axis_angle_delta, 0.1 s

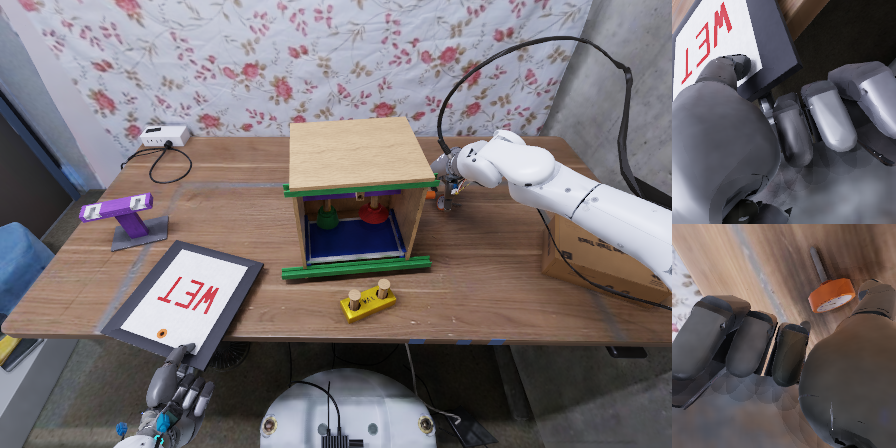R 652 -252 41, 10 -48 -87, -98 -20 0, 64, tips -67 -127 230, -64 -205 232, -20 -142 134, -1 -145 130, 17 -145 120. L 273 309 19, 95 -30 0, 0 0 -100, 1, tips -68 161 210, -70 171 212, -35 150 115, -16 152 116, 7 157 113. Camera 42 28 609, 68 1 -74, 0 -100 -1

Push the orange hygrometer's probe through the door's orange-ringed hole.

right position: -0.1 -0.5 -0.9; rotation: -0.13 0.14 -0.98 0.4; gripper: 5.5; thumb: 0.1 -0.2 0.0; index: 0.0 0.0 0.0
left position: -0.2 0.0 1.0; rotation: -0.17 0.65 -0.74 0.2; gripper: 0.0; thumb: 0.0 0.0 0.0; index: 0.0 0.0 0.0
